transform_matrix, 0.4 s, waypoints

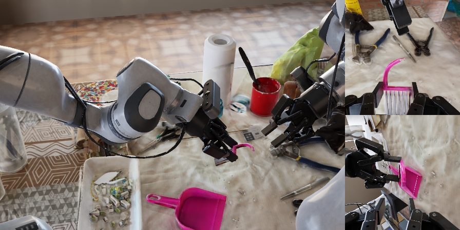R 389 -293 171, -17 81 -56, -17 -58 -80, 42. L 417 -208 112, -23 -71 -66, -96 27 4, 50. Camera -349 82 887, 76 -13 -63, -17 -99 0
right matrix: 0.970 -0.171 -0.171 0.389 0.041 -0.581 0.813 -0.293 -0.238 -0.796 -0.556 0.171; gripper: 0.042
left matrix: -0.148 -0.961 -0.234 0.417 -0.645 0.273 -0.714 -0.208 0.750 0.045 -0.660 0.112; gripper: 0.050

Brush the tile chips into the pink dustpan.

right matrix: 0.968 -0.185 -0.170 0.433 0.042 -0.548 0.835 -0.276 -0.247 -0.816 -0.523 0.163
left matrix: -0.178 -0.949 -0.259 0.425 -0.545 0.315 -0.777 -0.208 0.819 0.003 -0.573 0.130; gripper: 0.010
